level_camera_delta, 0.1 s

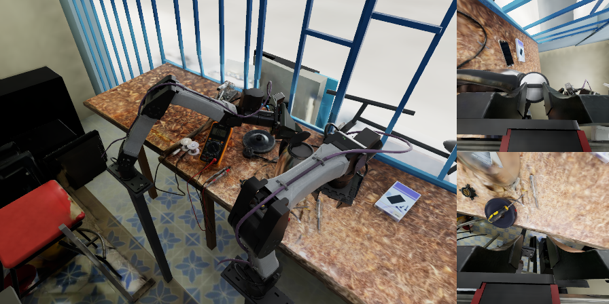R 283 643 468, 17 92 36, 89 0 -45, 55. L 241 628 746, 99 15 -6, 12 -94 -31, 36. Camera 853, 0 70 72, 100 0 0

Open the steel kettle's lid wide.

R500500500500500500501 L497478508478501489464
